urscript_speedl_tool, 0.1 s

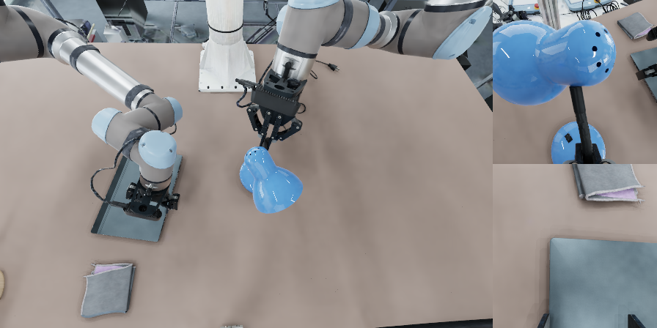R -270 678 151, -32 92 -23, -94 -29 16, 87. L 69 447 264, -16 91 -39, -92 0 39, 13. Camera 704, 4 91 42, 100 -5 0

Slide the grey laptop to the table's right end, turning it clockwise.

speedl(in_tool([-0.005, 0.008, 0.002, 0.03, -0.07, 0.00]), a=5) # right
rq_move(0) # right
speedl(in_tool([0.006, 0.005, 0.004, 0.00, 0.00, 0.00]), a=5) # left
rq_move(255) # left
